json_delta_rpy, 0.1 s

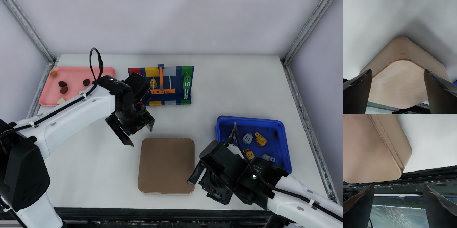R 139 -110 105, 25 25 -94, -45 -83 -34, 65. L 306 91 101, 9 1 -100, 66 -75 5, 73. Camera 27 -23 737, 49 1 -87, 1 -100 0

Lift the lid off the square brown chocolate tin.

{"right": {"position": {"x": -0.6, "y": 2.3, "z": -2.1}, "rotation": {"roll": 0.4, "pitch": 0.7, "yaw": 0.0}, "grip": 0.71}, "left": {"position": {"x": 0.7, "y": -1.7, "z": -2.2}, "rotation": {"roll": -0.1, "pitch": 1.0, "yaw": 0.1}, "grip": 0.80}}
